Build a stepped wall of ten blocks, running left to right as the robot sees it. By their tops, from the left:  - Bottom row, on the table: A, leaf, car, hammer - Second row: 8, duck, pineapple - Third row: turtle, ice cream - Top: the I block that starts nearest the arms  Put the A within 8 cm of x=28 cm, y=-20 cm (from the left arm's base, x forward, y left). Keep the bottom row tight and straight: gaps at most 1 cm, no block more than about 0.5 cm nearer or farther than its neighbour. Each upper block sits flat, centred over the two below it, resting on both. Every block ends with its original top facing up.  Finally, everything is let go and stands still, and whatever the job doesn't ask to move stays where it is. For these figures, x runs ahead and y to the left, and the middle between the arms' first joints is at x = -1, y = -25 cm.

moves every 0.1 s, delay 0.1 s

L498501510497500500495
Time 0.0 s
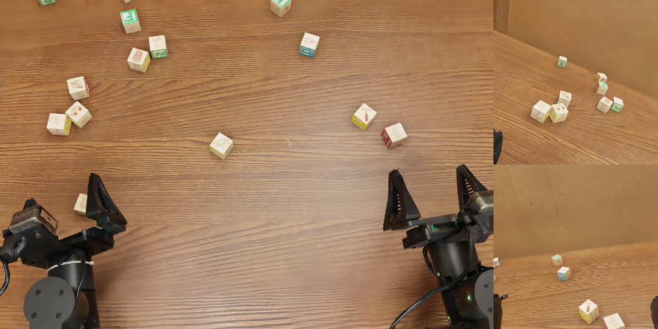C571 R561674312484500599597521516098 L434682306476506597592469524098

L496503520495501500495
L494509528486502499490
L496509532480505498493
L497495536482507498490
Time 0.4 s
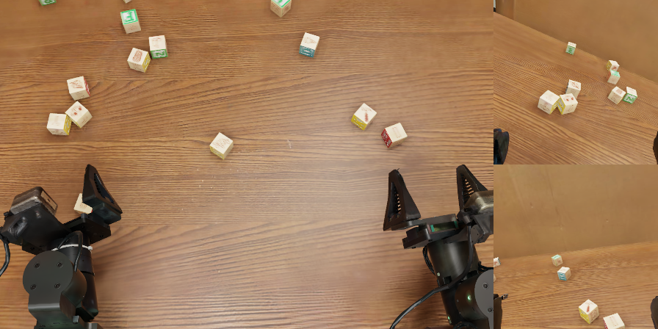C571 R561674312484500599597521516098 L431689311475521594591472530088

L498484540485508499493
L498487540485508499491
L497492539483508499494
L495494539483507499490
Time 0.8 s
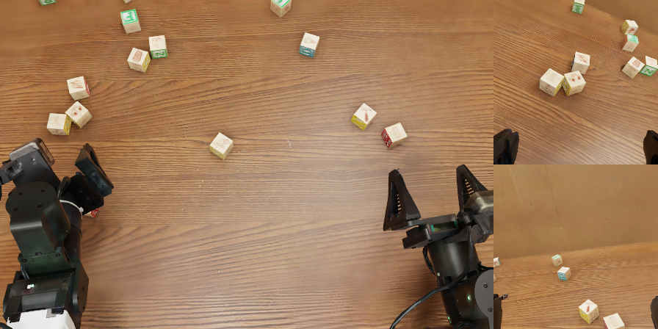C571 R561674312484500599597521516098 L429694321480548585591477534076

L494492540485507500493
L493492542485507500491
L492495541484507499494
L491496542484506499500
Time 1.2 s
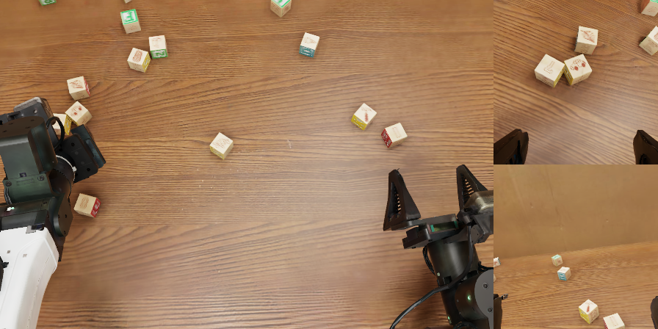C571 R561674312484500599597521516098 L428698331486571569592484535063

L491497543484506499500
L491497544484506499500
L490498544484506499500
L489500544485506499500
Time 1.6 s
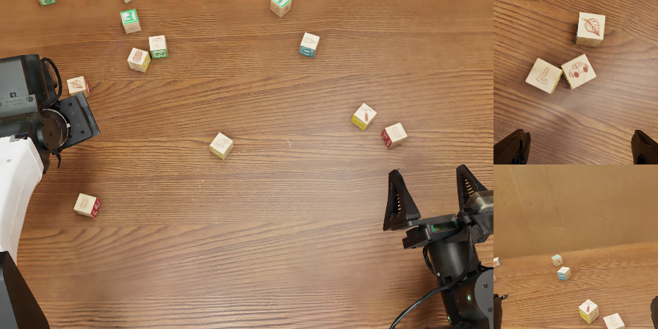C571 R561674312484500599597521516098 L425702340492588547594490534062

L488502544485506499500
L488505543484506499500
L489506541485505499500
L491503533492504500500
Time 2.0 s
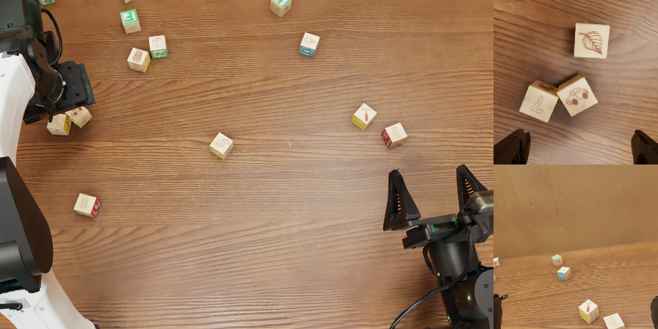C571 R561674312484500599597521516098 L423706351497597523595496531062

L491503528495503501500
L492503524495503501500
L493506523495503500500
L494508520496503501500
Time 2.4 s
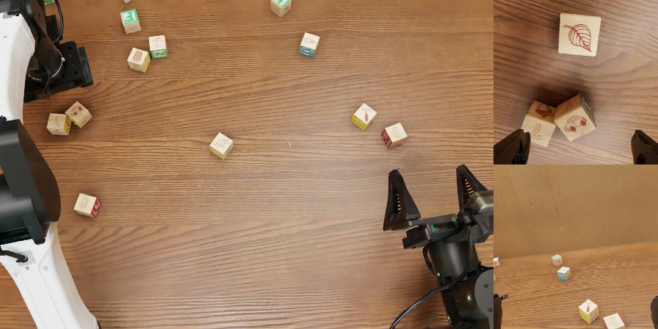C571 R561674312484500599597521516098 L421708357499599511596498529062

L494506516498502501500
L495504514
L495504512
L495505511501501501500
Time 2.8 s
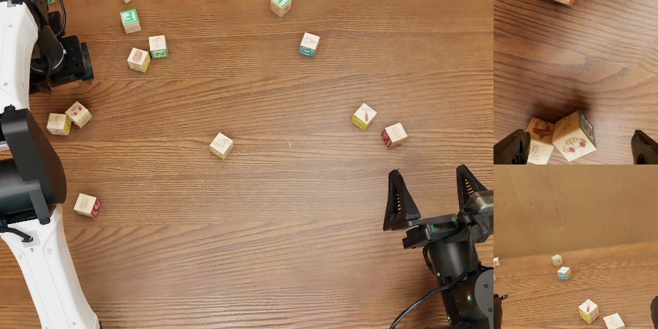C571 R561674312484500599597521516098 L421711360500600507596498527062

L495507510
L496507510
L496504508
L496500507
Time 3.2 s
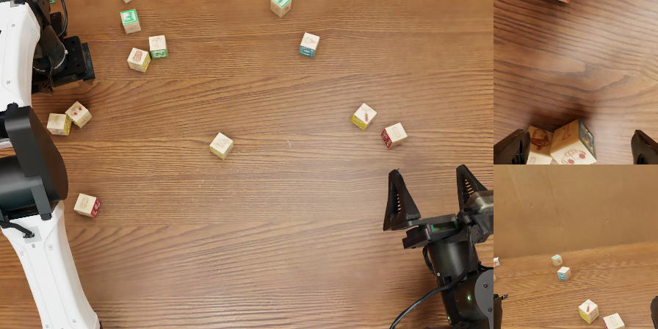C571 R561674312484500599597521516098 L420714361500600506596499527062

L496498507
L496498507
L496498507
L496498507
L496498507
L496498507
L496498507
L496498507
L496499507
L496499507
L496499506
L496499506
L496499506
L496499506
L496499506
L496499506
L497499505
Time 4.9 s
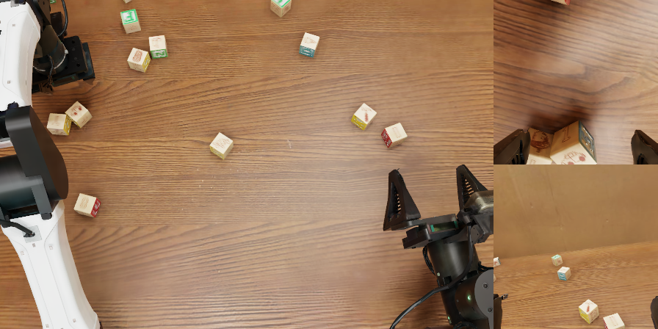C571 R561674312484500599597521516098 L420714362500600507596498527062

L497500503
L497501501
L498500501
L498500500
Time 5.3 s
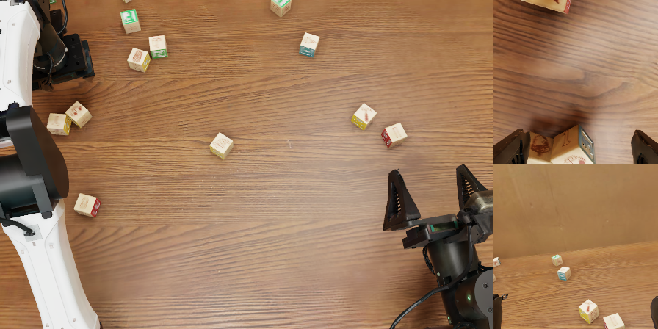C571 R561674312484500599597521516098 L420714363499600508596499526062

L498500501
L498500501
L492497507502502501500
L487494514504503502500
L483492519509507502500
L481492521514510503500
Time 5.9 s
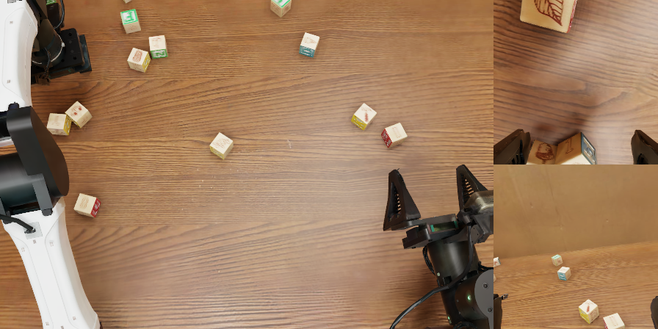C571 R561674312484500599597521516098 L418712366499599511597499524062

L481492522517513503500
L485491514514514502500
L492484508511511501500
L496479510512510500500
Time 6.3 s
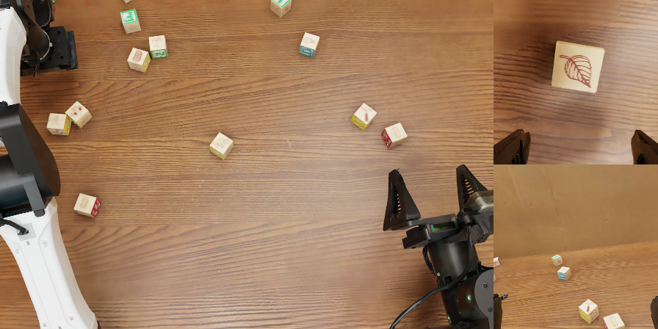C571 R561674312484500599597521516098 L410716373496597525599500514062

L498480511512509500500
L499483511511509499500
L499486507509507499500
L500486505507506499500
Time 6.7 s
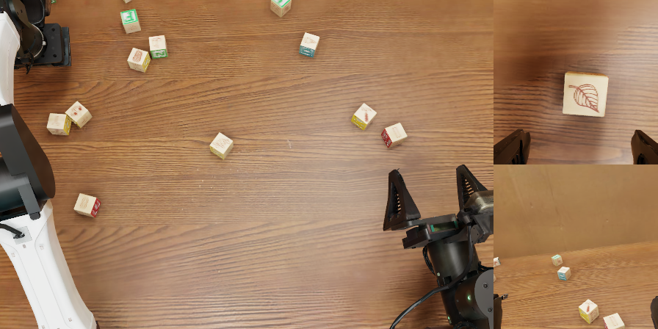C571 R561674312484500599597521516098 L408715378497594534600501506062

L502488503505504499500
L503488504505503498500
L503491504505502498500
L502494504504502498500
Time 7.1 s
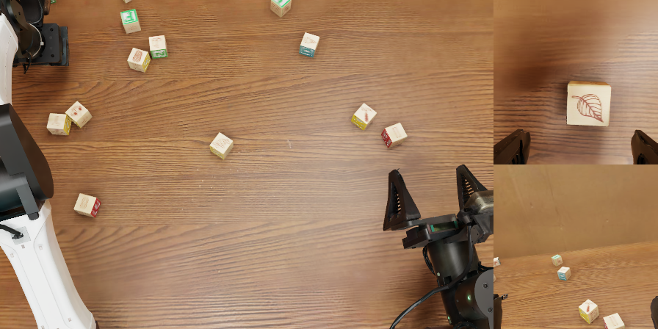C571 R561674312484500599597521516098 L407716379497593537600502503062

L503495502503501498500
L503496501502501498500
L503496500502501498500
L503496500502501498500
L503496500502501498500
L503496500502501498500
L503496500502501498500
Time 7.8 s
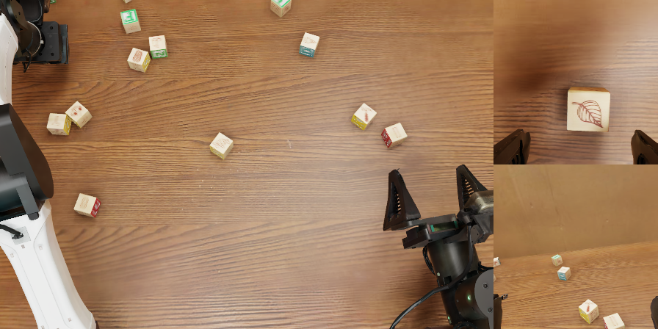C571 R561674312484500599597521516098 L407715380497592539600502502062

L503496498
L501495499
L500492500
L500491501
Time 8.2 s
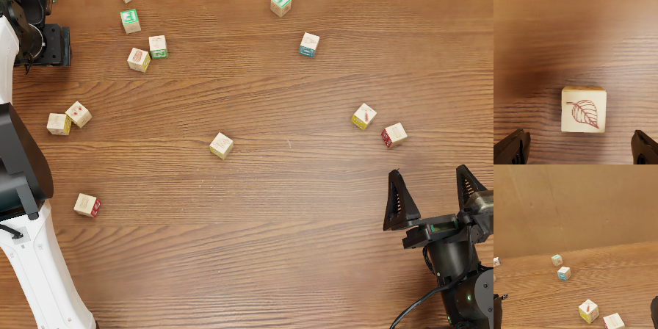C571 R561674312484500599597521516098 L408717380499592538600500502062

L500491501
L500491501
L500491501
L500491501
L500491501
L500491501
L499492501
L499495501
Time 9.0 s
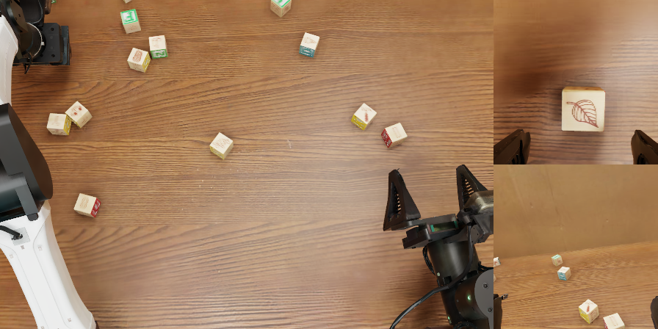C571 R561674312484500599597521516098 L408716380499592539600500502062

L499496500
L499496500
L500496500
L500495501
L500495501
L500495501
L500495501
L500500506
L501506511501501500500
L501506512
L501511513
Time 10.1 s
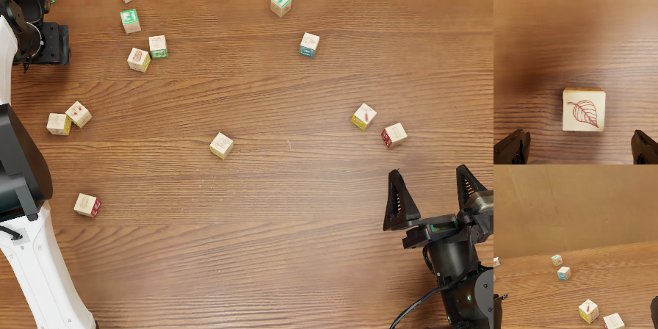C571 R561674312484500599597521516098 L408715381499591540600500502062

L503522511
L503529509497501499500
L503530509497501499500
L502526508
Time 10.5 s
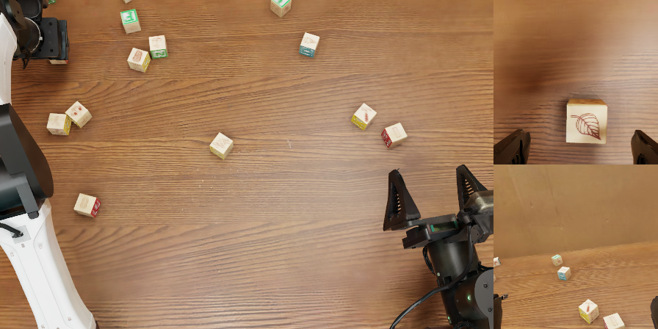C571 R561674312484500599597521516098 L407715383499591542600500502062

L502523509
L502522510
L502524510
L503523508
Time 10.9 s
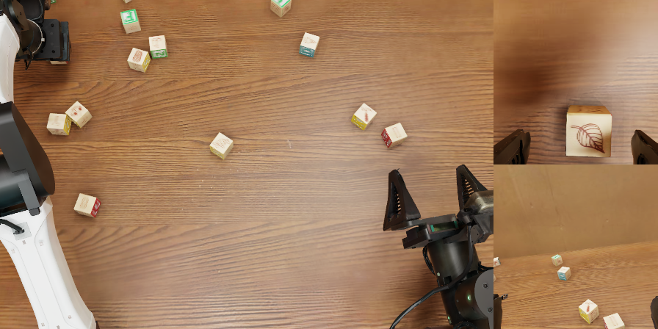C571 R561674312484500599597521516098 L407718384499591541600500502062

L503521506
L502518506
L502517506
L502517506
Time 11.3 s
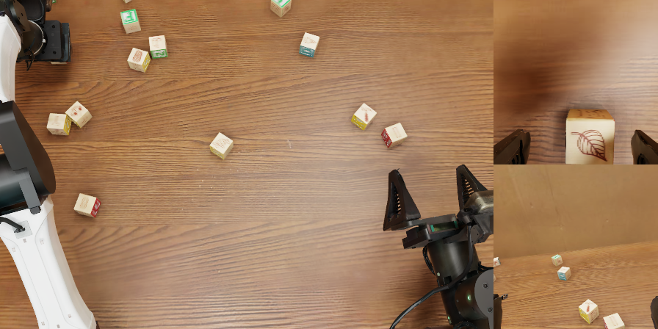C571 R561674312484500599597521516098 L407719384499591541600500501062

L502517505
L503517505
L503518505
L503517505
L502518505
L502518504
L502518505
L503518505
L503518505
L503518504
L503518504
L503518504
L503518504
L502518504
L502518504
L503518504
L503518504
L503518504
L503518504
L503518504
L503523505
L502527506
L502530506
L503529504497501499500
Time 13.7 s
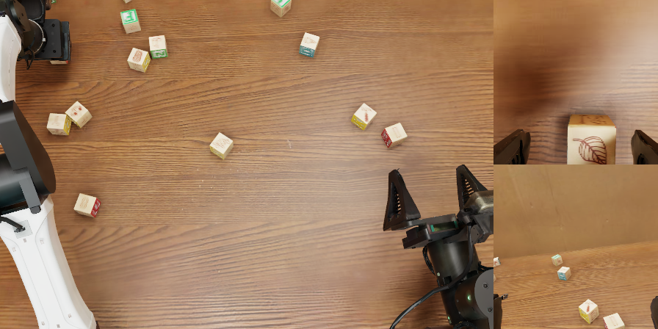C571 R561674312484500599597521516098 L407720385499591542600501502062

L503525504
L503520504
L502512503
L500506502
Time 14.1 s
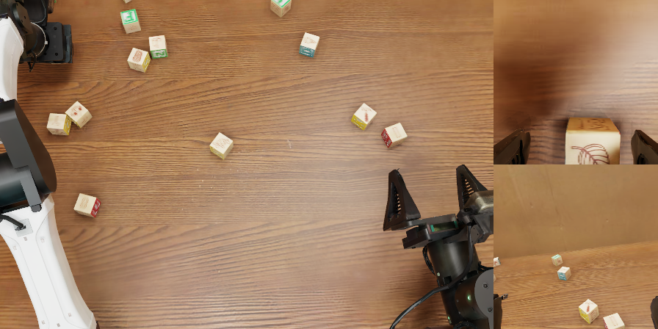C571 R561674312484500599597521516098 L407722385499591541600500501062

L501506502
L502508502
L503509503
L503509502
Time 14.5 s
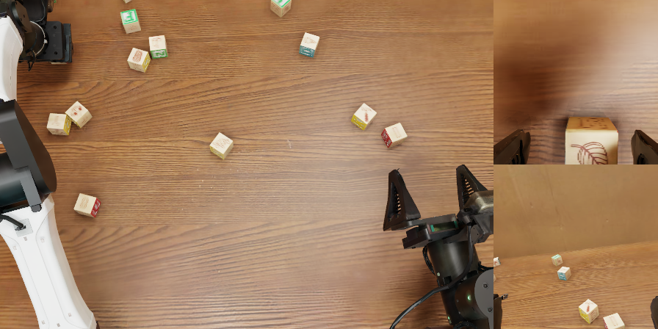C571 R561674312484500599597521516098 L407721385500591541600500501062

L503509502
L503509503
L503509502
L503509503
L503509503
L503509503
L503509503
L503510503
L503510503
L503510502
L503510503
L503510502
L503510503
L503510503
L503510503
L503509503
L503509503
L502511501
L502514500
L502514500
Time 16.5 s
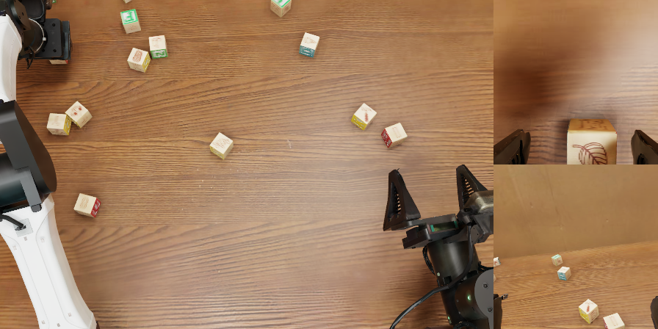C571 R561674312484500599597521516098 L407720386499591542600500501062

L503514500
L503518500
L503521499
L502524499
L503524498497501499500
L504525496496501499500
L503521494495501499500
L501516493495500499500
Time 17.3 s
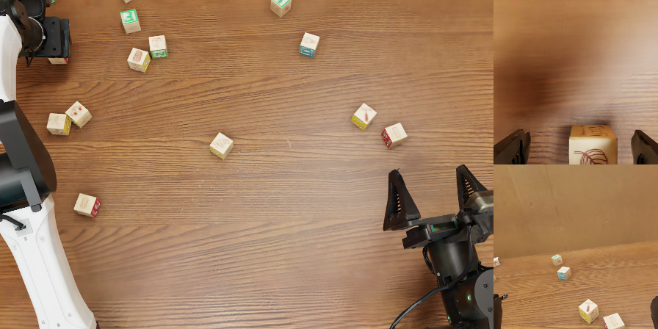C571 R561674312484500599597521516098 L406719387499590544600501500062

L501516494495500499500
L502516495496500499500
L501515497496500499500
L501515497497500499500
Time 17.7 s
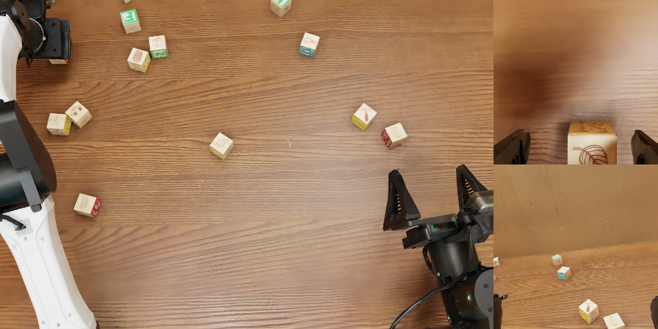C571 R561674312484500599597521516098 L406719386499590543600501500062

L501515497497500499500
L501514498
L501514498
L501514498
L501514498
L500514498
L500514498
L500514498
L500514498
L500514498
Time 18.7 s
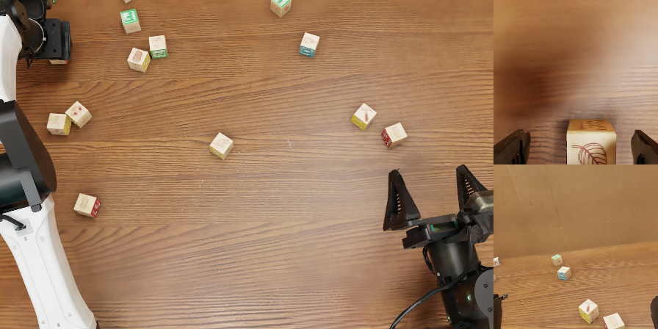C571 R561674312484500599597521516098 L407720386500591542600500500062

L500512499
L500508499
hold
L499497501
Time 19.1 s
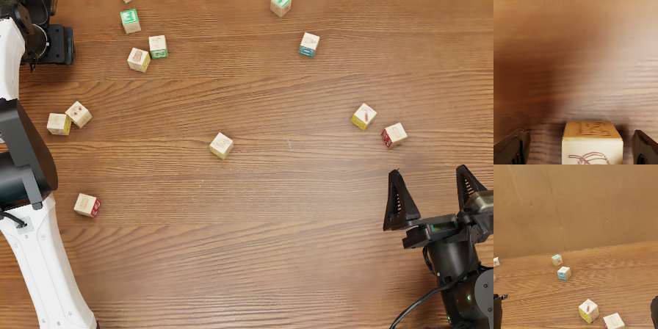C571 R561674312484500599597521516098 L407724385500592540600500500062

L500497501
L499497501
L499497501
L499497501
L500497501
L499497501
L499497501
L500499501
L500500500
L500500500500500500460
L500500500500500500460
L500500500500500500478
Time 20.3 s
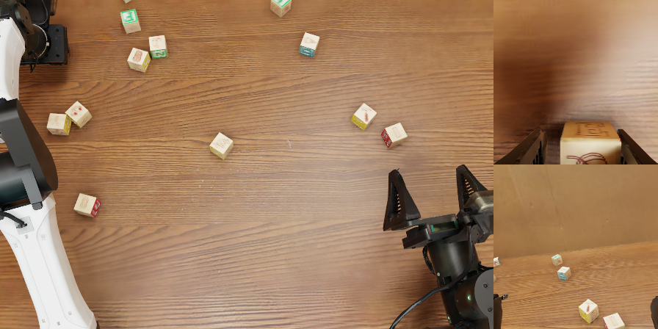C571 R561674312484500599597521516098 L407724385500592540600500500035

L500500500500500500489
L500500500500500500489
L500500500500500500489
L500490497
L500479495
L508464485500506500490
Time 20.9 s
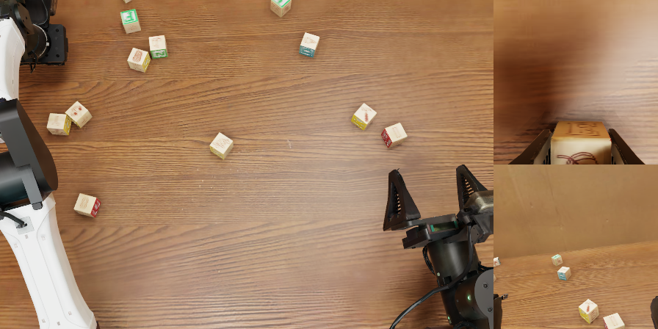C571 R561674312484500599597521516098 L407724385500592540600499500030

L515448478501511501490
L524448474504516501490
L530452474506518501490
L533464475506519501490
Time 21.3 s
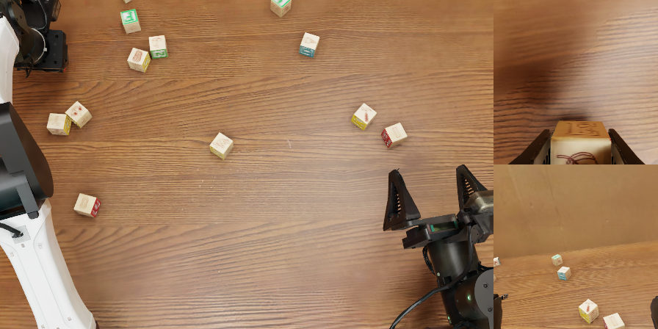C571 R561674312484500599597521516098 L411717377505593536600498491030

L537477473504519501490
L542484472503520500490
L542484472503520500490
L541481474504520500490
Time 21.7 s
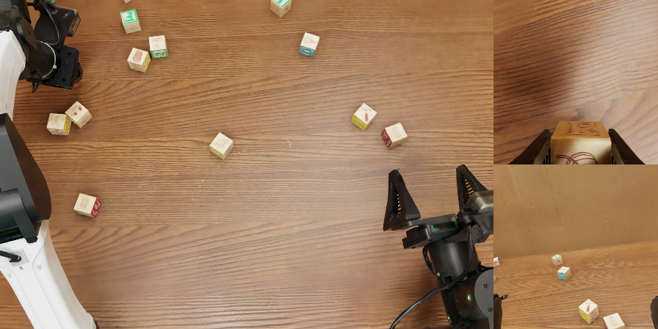C571 R561674312484500599597521516098 L420714367512593534596497473030

L539480474505520500490
L539481474505520500490
L540483472505520500490
L540484471505520500490
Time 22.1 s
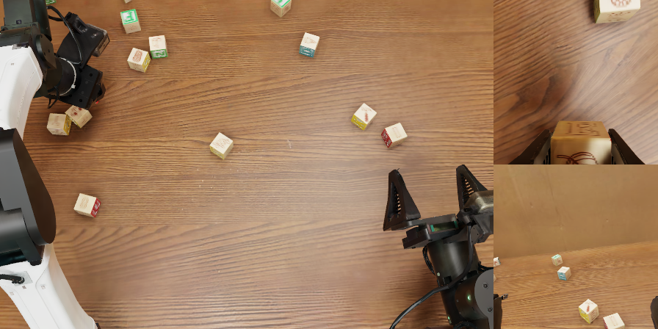C571 R561674312484500599597521516098 L432713359519593532590497456030

L540485471505520500490
L539485472505520500490
L539486471504520500490
L538487471504520499490
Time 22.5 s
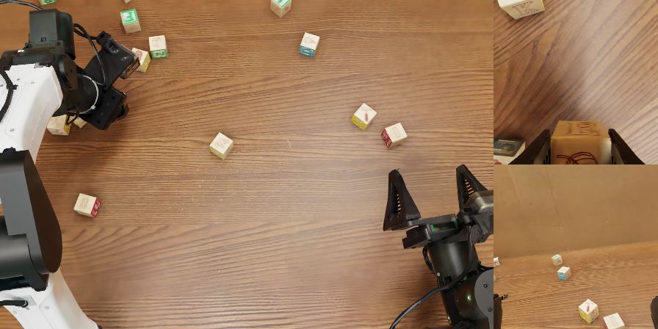C571 R561674312484500599597521516098 L443712350525593528579497439030

L538488470504520499490
L539489469504519499490
L538489469504519499490
L538489469504519499490
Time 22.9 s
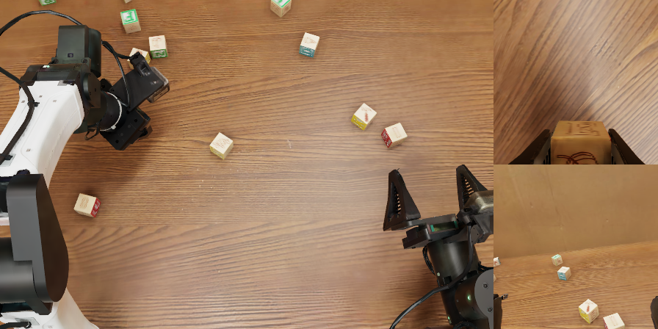C571 R561674312484500599597521516098 L454711341530593522566497425030

L538490469504519499490
L537490469503519499490
L537491468503519498490
L536492466503519498490
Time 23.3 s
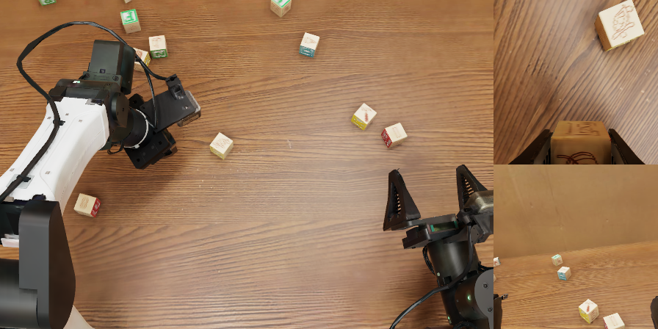C571 R561674312484500599597521516098 L466710333534592517550498413030

L536493465502518498490
L536493465502518498490
L536493465502518499490
L534494464502518499490
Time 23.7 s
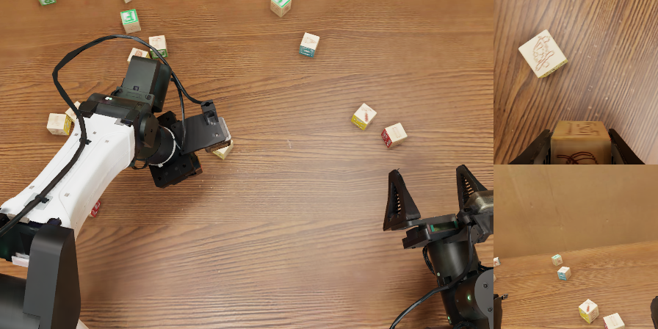C571 R561674312484500599597521516098 L477710324538592511532498405030

L534499466501518498490
L533505468501518498490
L531508471501517498490
L521505479501511499490
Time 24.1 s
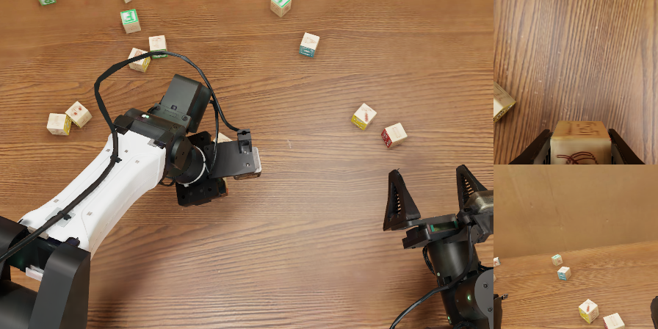C571 R561674312484500599597521516098 L489711315539592504513499401030

L513511487500507499490
L508517493499504499490
L507522492498503500490
L506522490497503500490
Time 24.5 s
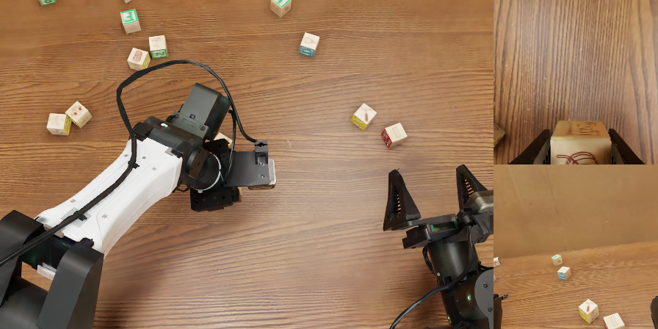C571 R561674312484500599597521516098 L493714314541591503506501400030

L505517490498503500490
L504511491
L503510490
L503511491
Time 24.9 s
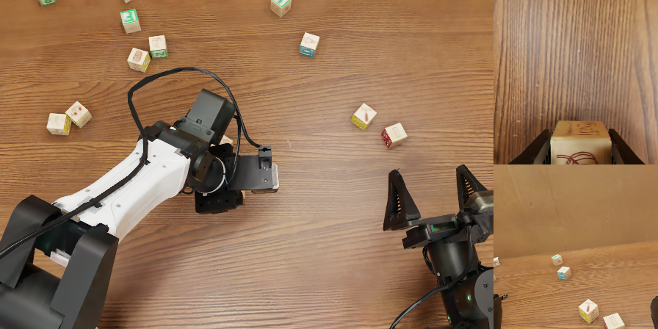C571 R561674312484500599597521516098 L495718314541591502505501400030

L503513491
L503513491
L503512491
L502509491
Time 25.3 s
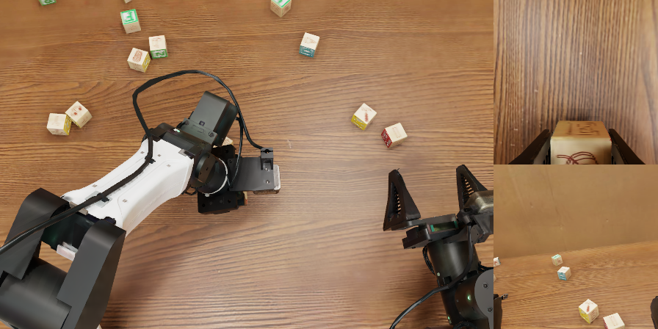C571 R561674312484500599597521516098 L495721315541591502504501400030

L501507490
L501505490
L501504490
L501504491
L501504490
L501504490
L501504491
L501504491
L501504491
L501504491
L501504491
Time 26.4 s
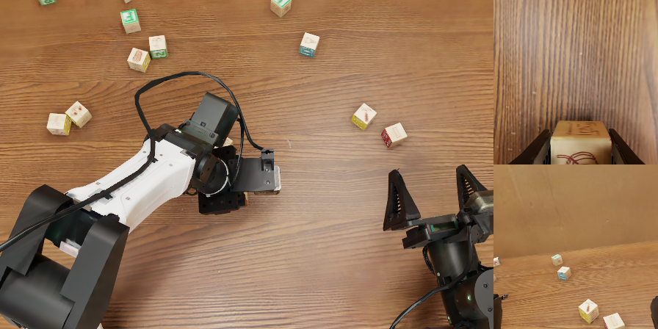C571 R561674312484500599597521516098 L496722315541591502504501400030

L501503492
L501501495
L501499498
hold
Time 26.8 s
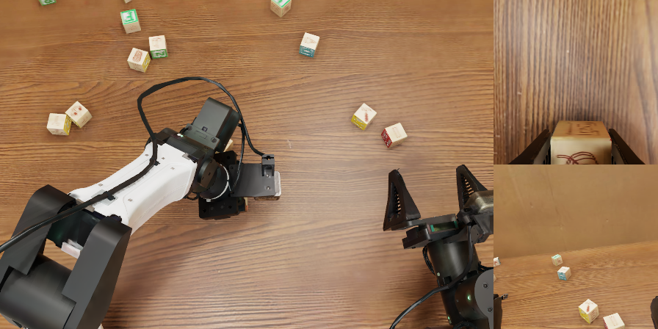C571 R561674312484500599597521516098 L496723313540592500503499400030

hold
hold
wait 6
L500499500500500500533
L500499500500500500533
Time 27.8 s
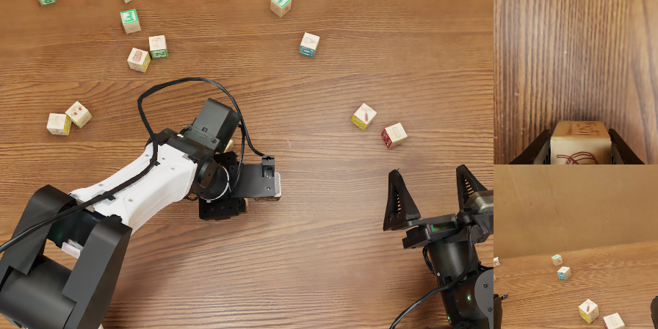C571 R561674312484500599597521516098 L496723312540591500503499400036

L500499500500500500519
hold
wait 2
L501489502
L502478503
